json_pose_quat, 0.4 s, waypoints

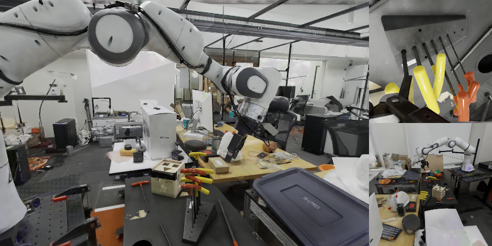R 660 -161 295, -33 18 -93, -87 -45 22, 86. Camera 168 -567 562, 56 80 -20, 82 -58 0
{"arm": {"position": [0.660, -0.161, 0.295], "rotation": [0.012, 0.828, -0.526, -0.192], "gripper": 0.086}}

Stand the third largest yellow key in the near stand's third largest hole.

{"arm": {"position": [0.659, -0.160, 0.295], "rotation": [0.008, 0.827, -0.528, -0.193]}}
